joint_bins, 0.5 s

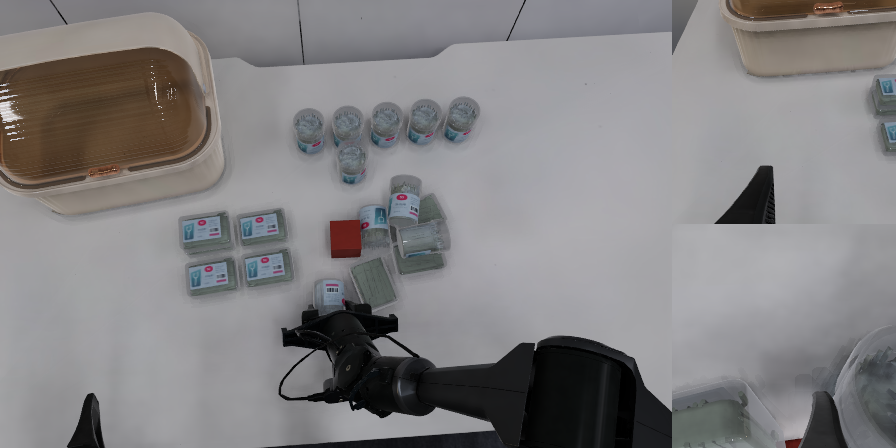R joints 68 120 -55 -80 29 -41, 240 24 29, 54 16 -83, -6 99 15, 51. L joints 0 1 -29 5 63 -3, 111 325 286, 85 9 -53, 8 -100 -3, 99. Camera 85 28 845, 34 -3 -94, -9 -100 0

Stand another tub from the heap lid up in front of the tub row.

126 113 128 151 129 103 114 128 128 128 128 128 128 255
